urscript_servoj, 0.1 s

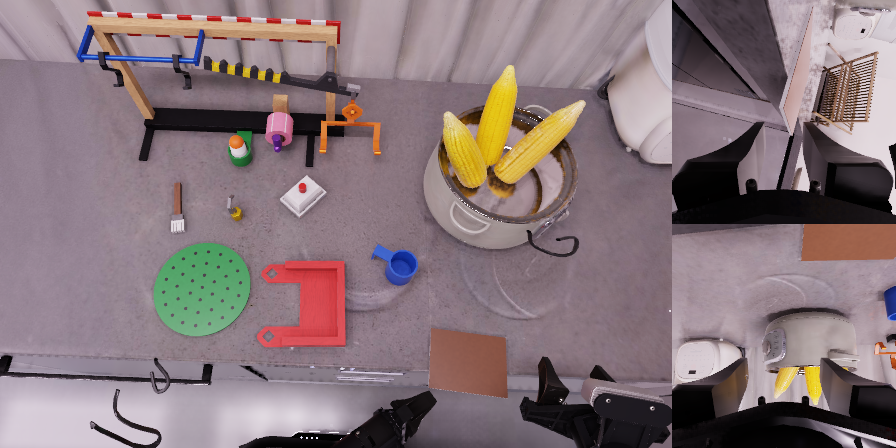R joints -23 31 -35 19 47 -22, 198 -327 171, 81 -11 -58, 13 99 0, 64. L joints -81 118 -46 -29 -53 92, 159 -159 12, 53 -81 -24, 26 -12 96, 28. Camera 139 0 772, 40 -1 -91, 3 -100 2
servoj([-0.3993, 0.5474, -0.6162, 0.3337, 0.8259, -0.3907]) # right
rq_move(66) # right
servoj([-1.4140, 2.0551, -0.7953, -0.5041, -0.9323, 1.6017]) # left
rq_move(173) # left

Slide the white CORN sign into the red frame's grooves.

rq_move(65) # right
servoj([-1.4014, 2.0733, -0.8239, -0.5046, -0.8969, 1.6165]) # left
rq_move(171) # left
